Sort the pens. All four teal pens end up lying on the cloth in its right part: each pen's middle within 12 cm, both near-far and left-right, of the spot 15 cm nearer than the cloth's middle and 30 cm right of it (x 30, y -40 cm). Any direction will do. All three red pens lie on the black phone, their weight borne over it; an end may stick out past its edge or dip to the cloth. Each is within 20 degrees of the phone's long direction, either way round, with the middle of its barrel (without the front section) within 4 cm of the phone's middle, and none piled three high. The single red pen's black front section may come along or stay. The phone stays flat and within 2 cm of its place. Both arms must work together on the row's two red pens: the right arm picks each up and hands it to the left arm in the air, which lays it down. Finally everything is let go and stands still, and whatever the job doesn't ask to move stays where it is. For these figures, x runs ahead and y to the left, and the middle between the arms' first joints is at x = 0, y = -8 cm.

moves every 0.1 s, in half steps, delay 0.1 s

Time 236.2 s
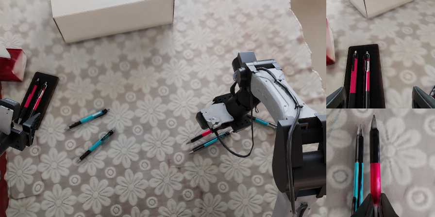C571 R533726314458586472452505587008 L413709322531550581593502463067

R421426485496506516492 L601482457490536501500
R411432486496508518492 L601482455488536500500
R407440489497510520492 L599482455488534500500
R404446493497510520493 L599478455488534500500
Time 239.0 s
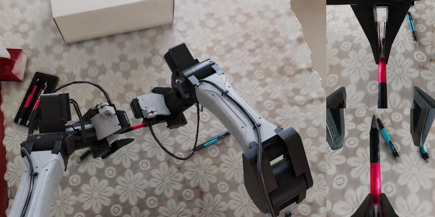C571 R488707312435571473461499592008 L478701309572561533539503408067

R503500496 L499528490490496503500
R503500496 L500526488490498503500
R503500496 L500528486490498503500
R502498498 L500528486490498503500
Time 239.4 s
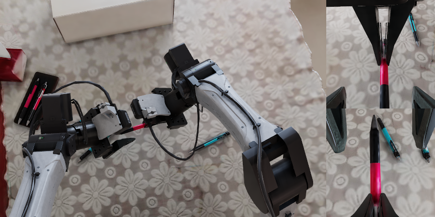C571 R488708312435571473461500592008 L478702309572561534540504408067

L500524488490498503500
R502494502 L499516494494498501500
R500494500 L499506496
R500496500 L501502496
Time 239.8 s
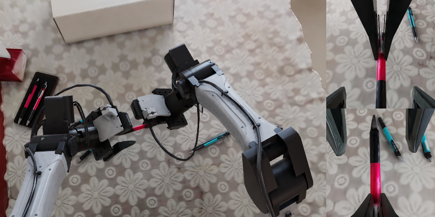C571 R488708312435571472461500592008 L478705308571563532541500409067

R500496502
hold
hold
hold
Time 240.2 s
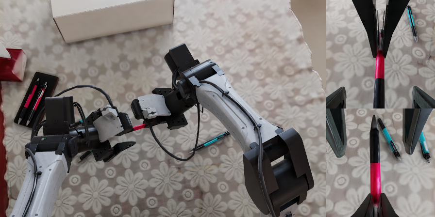C571 R488707312435571473461500592008 L478705307570564532541500409067

L500498500500502500460
L500498500500502500460
L500498500500502500460
L500498500500500500471
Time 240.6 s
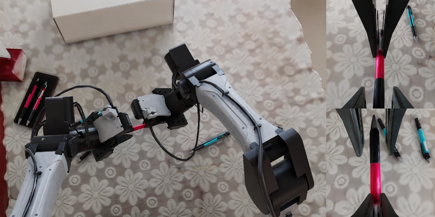C571 R488707312435571473461500592008 L478705307570564531541499409024

L500498500500500500481
L500498500500500500490
L500498500500500500490
L500498502500500500490
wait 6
